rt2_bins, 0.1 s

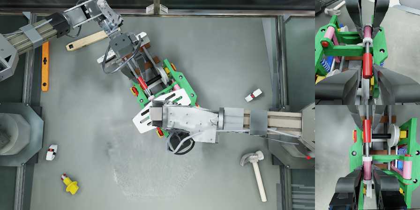R 89 1 129, 21 13 -97, 52 -85 0, 14. L 163 47 131, -73 -47 -50, -53 85 0, 14. Camera -4 0 845, 13 -1 -99, 1 -100 1

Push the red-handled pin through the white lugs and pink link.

0 128 128 128 128 128 128 211 127 127 128 128 128 128 214
